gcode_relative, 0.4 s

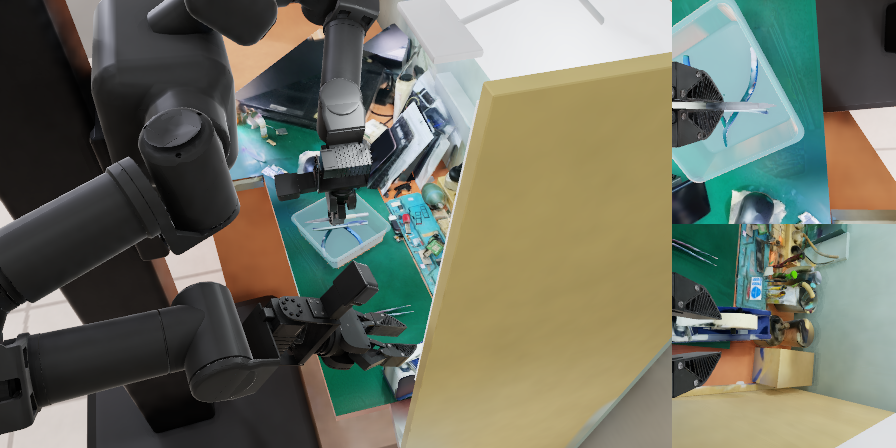R 257 -342 209, 79 10 -60, 12 -99 0, 33. L 243 51 83, 0 32 -95, 6 95 32, 8. Camera 52 -737 988, 16 64 -75, 97 -25 -1

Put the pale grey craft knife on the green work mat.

T1 G91 G1 X0.0 Y0.0 Z0.0 A0.0 B0.0 C0.0 S32.1
T2 G91 G1 X-28.7 Y-33.6 Z2.5 A-8.3 B6.7 C9.0 S0.0
